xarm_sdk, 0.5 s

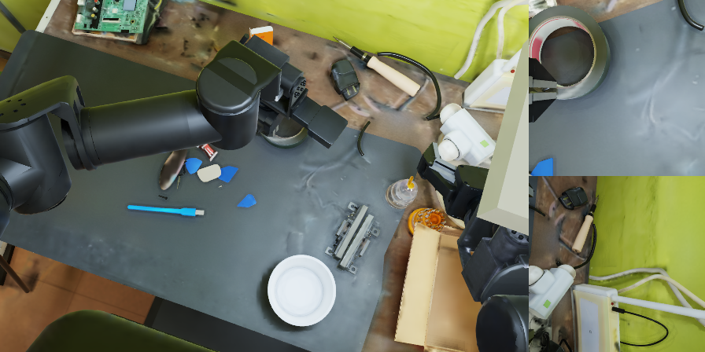R 463 -219 225, 80 13 -59, 15 -99 -1, 107. L 460 83 60, 0 0 -100, -97 25 0, 5. Camera 157 -23 873, 25 10 -96, 36 -93 0
right.set_servo_cartesian([463.4, -219.5, 224.8, -179.3, -54.0, 8.2])
right.set_gripper_position(850)
left.set_servo_cartesian([460.1, 82.7, 59.7, 179.9, -0.2, -104.7])
left.set_gripper_position(36)

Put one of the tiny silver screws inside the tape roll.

left.set_servo_cartesian([485.5, 70.8, 52.2, 180.1, -0.1, -104.7])
left.set_gripper_position(0)
